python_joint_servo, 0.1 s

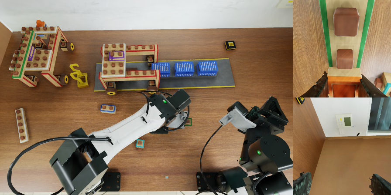R joints 13 20 29 -19 40 -78, 225 -304 285, 88 -45 -14, 9 -13 99, 65. L joints -52 102 74 -58 -7 41, 225 3 86, 13 4 -99, -99 3 -12, 30. Camera 60 36 785, 36 1 -93, 0 -100 -1
right.servo_j([0.224, 0.347, 0.498, -0.336, 0.692, -1.365])
right.gripper.move(0.065)
left.servo_j([-0.902, 1.784, 1.283, -1.019, -0.120, 0.708])
left.gripper.move(0.030)

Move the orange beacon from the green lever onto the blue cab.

right.gripper.move(0.064)
left.servo_j([-0.883, 1.634, 1.195, -0.932, -0.048, 0.666])
left.gripper.move(0.000)
